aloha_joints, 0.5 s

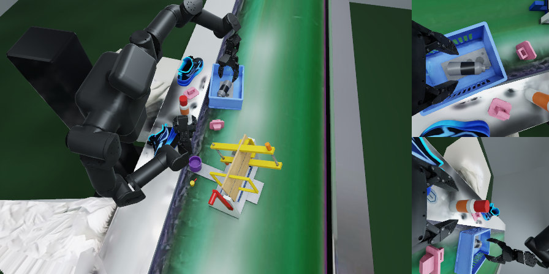R joints -1 -13 53 -104 11 12 58, 139 230 93, -32 88 -35, 94 34 -1, 80. L joints 84 99 49 -60 5 -42 -53, 304 570 80, -5 -20 -98, -96 27 -1, 76. Camera 441 -513 1197, -13 50 -86, 97 24 -1
[1.467, 1.733, 0.852, -1.053, 0.090, -0.728, -0.920, 0.70, -0.015, -0.229, 0.916, -1.816, 0.200, 0.214, 1.005, 0.74]

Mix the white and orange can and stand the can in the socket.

[1.467, 1.733, 0.852, -1.053, 0.090, -0.728, -0.920, 0.70, -0.075, -0.231, 0.993, -1.793, 0.152, 0.222, 0.940, 0.74]
